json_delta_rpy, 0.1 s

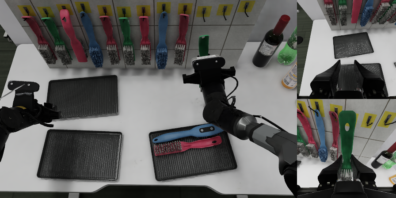R 458 -134 217, 96 7 -28, 11 -99 12, 23. L 310 336 169, 56 -4 -83, -7 -100 1, 38. Camera -6 -2 853, 46 4 -89, 3 -100 -3

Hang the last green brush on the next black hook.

{"right": {"position": {"x": 4.7, "y": -0.8, "z": 2.4}, "rotation": {"roll": 0.9, "pitch": -0.4, "yaw": -1.3}, "grip": 0.00}}
